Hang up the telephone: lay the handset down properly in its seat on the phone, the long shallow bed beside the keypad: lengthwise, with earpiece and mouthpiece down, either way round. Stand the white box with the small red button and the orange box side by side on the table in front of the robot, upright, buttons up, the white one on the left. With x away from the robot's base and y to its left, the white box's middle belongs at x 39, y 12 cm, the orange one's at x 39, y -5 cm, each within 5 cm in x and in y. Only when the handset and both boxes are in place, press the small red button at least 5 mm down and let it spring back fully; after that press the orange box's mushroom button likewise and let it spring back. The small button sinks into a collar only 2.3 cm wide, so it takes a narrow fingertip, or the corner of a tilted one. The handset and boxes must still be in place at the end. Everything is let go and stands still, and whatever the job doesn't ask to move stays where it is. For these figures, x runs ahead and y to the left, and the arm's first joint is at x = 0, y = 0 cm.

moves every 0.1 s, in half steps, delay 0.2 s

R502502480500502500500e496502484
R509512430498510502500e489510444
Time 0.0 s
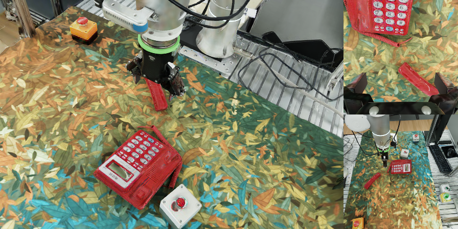C555 R508650371501600506587502451097e558498460

R522528364496518502500e482524392
R543550309496520502500e479542346
R562572281496524502500e487564320
R584590277494522500500e499580318
R593596298494520500500e509588336
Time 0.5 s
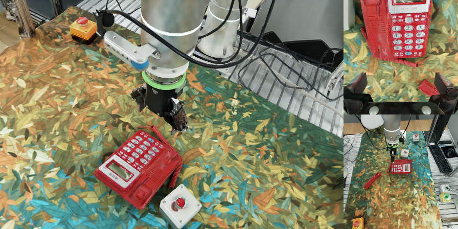C555 R512657344500600503578502437097e555503442

R585588343496516500500e516582370
R560562399498508500500e513560416
R529528451e507530462
R506506482
R500498494
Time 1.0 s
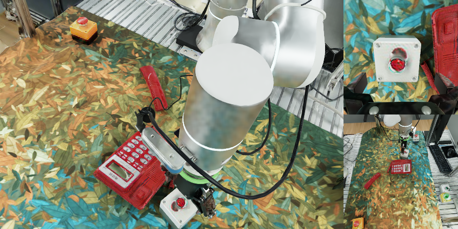C555 R530675308500600500567500426097e557519411

hold
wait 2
R500512500
R500524500
R500534504
R500536508
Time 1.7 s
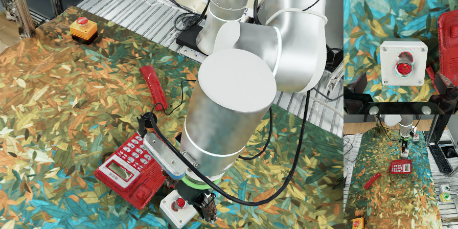C555 R530676306500600499567500426097e557521410

R500536508502502500500
R502528506
R502522506
R502516504
R500510504500500498482
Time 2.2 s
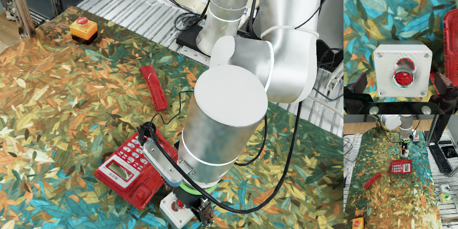C555 R530683306500600500566500425097e557523406

R500504504500500498482
R500500502500500500479
R500498502
R502494502500500500460
R502490500500500500460
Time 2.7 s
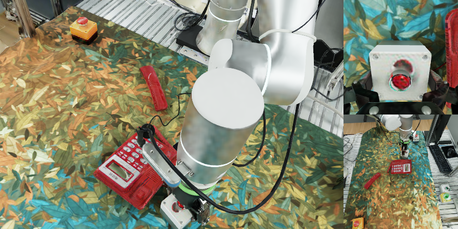C555 R530684307500600500566500425078e556524406

R500472500500500500460
R500456498500500500460
R506424512498484500490
R512400528498466500490
R521396552498460498490
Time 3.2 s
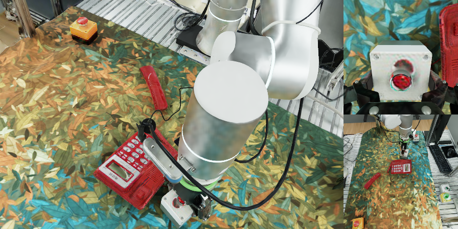C555 R530679308500600501568501427077e557521410

R523406566498462498490
R525416580498474500490
R527420586500486500490
R519450556500494500490
R506478520
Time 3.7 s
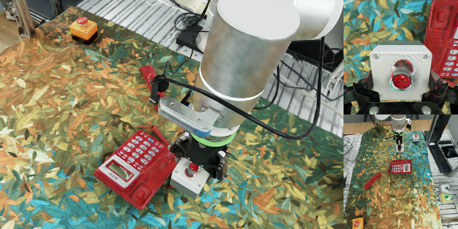C555 R535658322500600500586500449077e557508428

R500498506
hold
hold
hold
hold
